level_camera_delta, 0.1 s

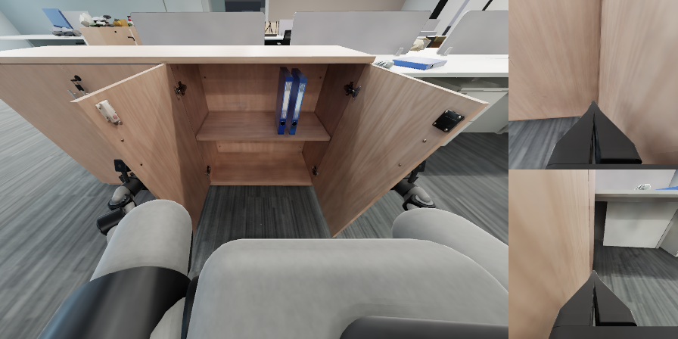R 548 438 426, -7 13 99, 100 -2 7, 0. L -445 435 427, 7 13 99, 100 2 -7, 0. Base. Camera 984, 0 72 70, 100 0 0

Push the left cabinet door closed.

R474503503499497501500 L527500503500503499500
